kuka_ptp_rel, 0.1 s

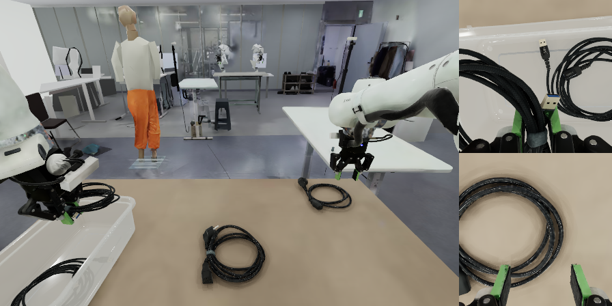R joints 4 31 -10 -84 6 114 -6, 698 -459 85, 0 0 -100, 0 -100 0, 55. L joints -22 -32 13 -148 4 126 87, 411 336 164, 14 -10 -99, -98 12 -15, 20. Camera 25 -32 507, 90 0 -43, 0 -100 0

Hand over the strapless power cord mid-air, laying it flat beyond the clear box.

R: PTP_REL {A1 -0.20, A2 0.35, A3 0.00, A4 0.36, A5 0.04, A6 -0.05, A7 -0.10}
R: GRIP(55.4)
L: PTP_REL {A1 0.08, A2 0.12, A3 -0.05, A4 0.18, A5 0.28, A6 -0.46, A7 -0.15}
L: GRIP(0.4)
